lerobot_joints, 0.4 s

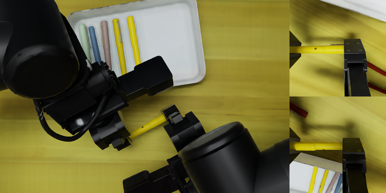R joints -87 -24 125 -135 -59 67 -31, 275 -39 75, 40 25 -88, 78 41 47, 13. L joints -78 32 -104 -102 107 68 7, 230 55 81, -42 -21 -88, -78 -42 47, 12. Camera 300 2 698, 2 2 -100, 0 -100 -2
{"right_j1.pos": -86.8, "right_j2.pos": -23.6, "right_j3.pos": 125.1, "right_j4.pos": -134.6, "right_j5.pos": -58.7, "right_j6.pos": 67.1, "right_j7.pos": -30.8, "right_grip.pos": 13, "left_j1.pos": -78.0, "left_j2.pos": 32.0, "left_j3.pos": -104.0, "left_j4.pos": -101.9, "left_j5.pos": 107.3, "left_j6.pos": 68.3, "left_j7.pos": 7.0, "left_grip.pos": 11}

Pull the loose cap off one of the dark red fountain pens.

{"right_j1.pos": -87.3, "right_j2.pos": -23.8, "right_j3.pos": 125.0, "right_j4.pos": -135.0, "right_j5.pos": -59.3, "right_j6.pos": 67.7, "right_j7.pos": -30.7, "right_grip.pos": 30, "left_j1.pos": -78.0, "left_j2.pos": 31.7, "left_j3.pos": -104.0, "left_j4.pos": -101.6, "left_j5.pos": 107.6, "left_j6.pos": 68.6, "left_j7.pos": 7.2, "left_grip.pos": 0}
